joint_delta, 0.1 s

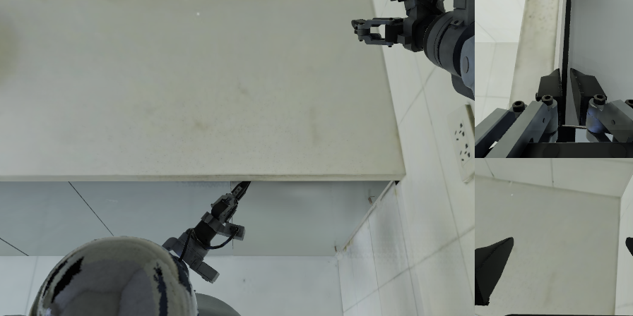R joints -51 -60 21 101 138 -29 -21, 538 -332 775, 78 23 -58, 26 -96 -2, 98. L joints 65 -68 21 -105 80 10 -13, 423 -119 348, 77 -63 14, 11 -8 -99, 12. Camera -17 -101 1327, 46 1 -89, 2 -100 0

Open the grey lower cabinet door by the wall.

L499500500500500499500488
